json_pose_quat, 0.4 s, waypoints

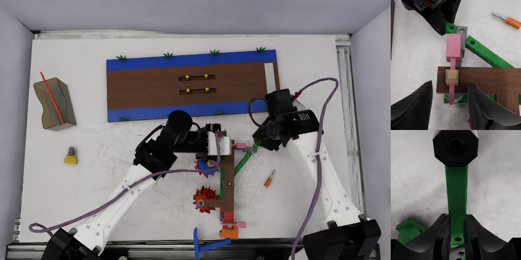R 381 -220 66, 7 -8 -99, -64 -77 2, 14. L 363 -99 140, 0 -94 -34, -100 0 0, 31. Camera 310 -6 841, 13 -1 -99, 0 -100 1
{"right": {"position": [0.381, -0.220, 0.066], "rotation": [0.025, 0.940, -0.338, 0.045], "gripper": 0.014}, "left": {"position": [0.363, -0.099, 0.140], "rotation": [0.407, 0.579, -0.578, 0.406], "gripper": 0.031}}

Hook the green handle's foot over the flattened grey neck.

{"right": {"position": [0.383, -0.219, 0.062], "rotation": [0.018, 0.938, -0.343, 0.044], "gripper": 0.000}, "left": {"position": [0.364, -0.100, 0.138], "rotation": [0.405, 0.580, -0.577, 0.408], "gripper": 0.032}}
